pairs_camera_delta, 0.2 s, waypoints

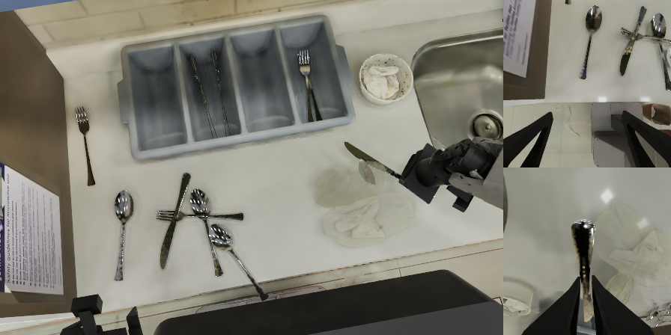R 331 25 941, -17 16 97, -56 79 -23, 15. L -268 287 834, -9 -30 95, 99 -16 4, 89. Camera 991, 0 -29 -96

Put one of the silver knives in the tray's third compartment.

R: position x=+1 y=-1 z=-5 rotation rx=+0.5 ry=+0.6 rz=+2.1 grip=-15
